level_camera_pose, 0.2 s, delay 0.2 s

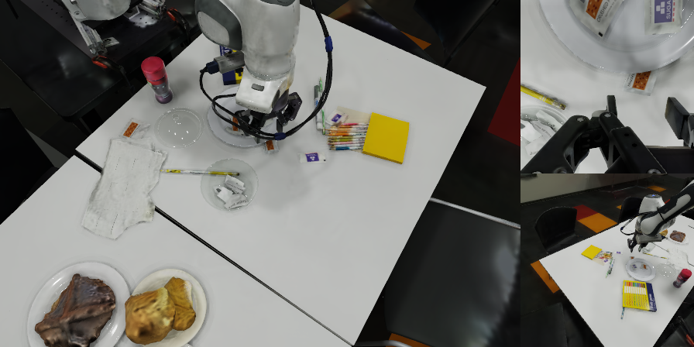R 19 648 439, 1 100 -4, 92 1 39, 51. Camera 716, 0 89 46, 100 0 0
R505662360501600496592501539051

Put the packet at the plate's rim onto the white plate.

R507666359500600500593500537051
